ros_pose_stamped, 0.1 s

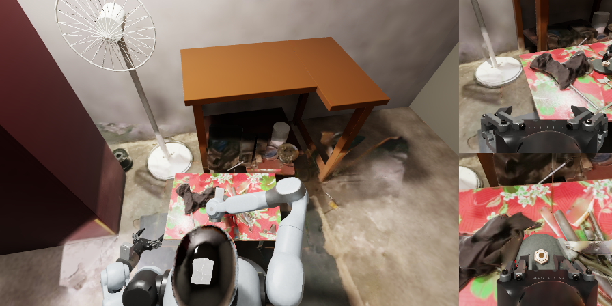R 507 -2 49, 53 -5 -85, -10 -100 0, 42. L 301 329 134, 80 -19 -57, -25 -97 -2, 102. Camera -117 -50 1281, 63 1 -78, 1 -100 0
right_pose: {position: {x: 0.5065, y: -0.0018, z: 0.0490}, orientation: {x: 0.959, y: -0.047, z: 0.278, w: 0.014}}
right_gripper: {position: 0.0423}
left_pose: {position: {x: 0.3011, y: 0.3289, z: 0.1339}, orientation: {x: 0.879, y: -0.117, z: 0.459, w: 0.050}}
left_gripper: {position: 0.1018}

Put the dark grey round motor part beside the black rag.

right_pose: {position: {x: 0.5096, y: -0.0025, z: 0.0409}, orientation: {x: 0.959, y: -0.050, z: 0.278, w: 0.016}}
right_gripper: {position: 0.0427}
